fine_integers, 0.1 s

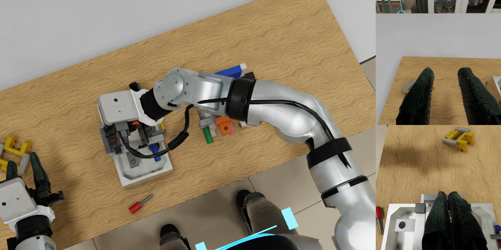R 328 127 145, 4 79 -61, 100 -6 -1, 0. L 312 271 204, 95 -2 -31, -2 -100 0, 25. Camera 85 78 951, 24 -10 -97, -38 -92 0
32811,12682,14548,-17311,-16247,-8453,0,31164,27099,20392,25343,-281,18311,2504

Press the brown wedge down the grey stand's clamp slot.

32785,12664,13850,-17370,-16282,-8449,0,31165,27102,20394,25320,-255,18326,2552
